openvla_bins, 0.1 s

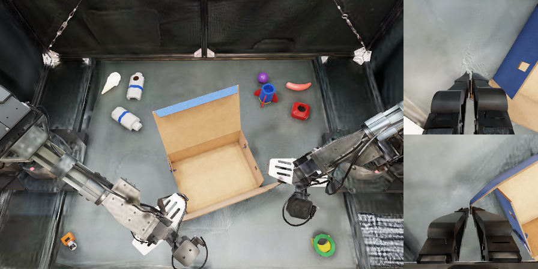R 228 121 781, -12 33 94, -97 -22 -5, 2. L -96 228 741, 6 27 96, 65 -74 17, 1. Camera 828, -2 -43 -90

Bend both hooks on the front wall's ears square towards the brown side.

127 127 128 129 127 115 0 129 127 128 127 130 141 0
